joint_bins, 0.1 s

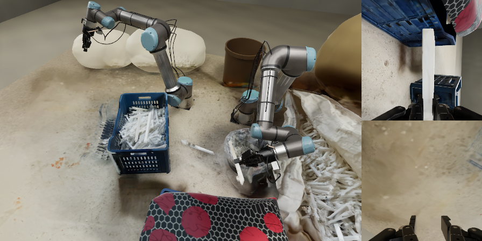R joints -8 -70 66 -107 -69 -55, 122 -984 392, 31 -38 -87, 65 76 -10, 42. L joints 100 -73 110 -148 -152 -203, 585 241 251, 32 -84 -44, 16 -41 90, 16. Camera 1148 168 1066, -64 -25 -72, -36 93 0

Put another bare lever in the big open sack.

128 128 128 128 128 128 121 128 127 126 132 131 130 0
